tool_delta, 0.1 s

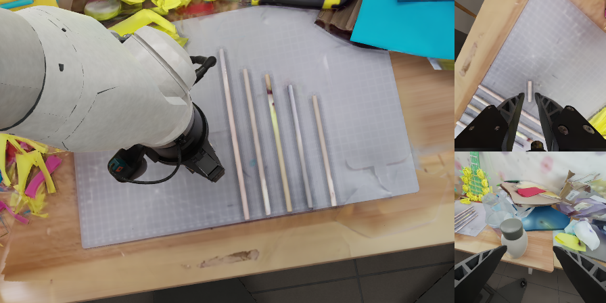R 411 708 99, -28 57 77, 94 -1 35, 82. L -163 831 202, 0 100 0, -69 0 72, 20. Camera 872, -14 96 23, 99 14 0

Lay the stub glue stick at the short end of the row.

L500500511500500500499
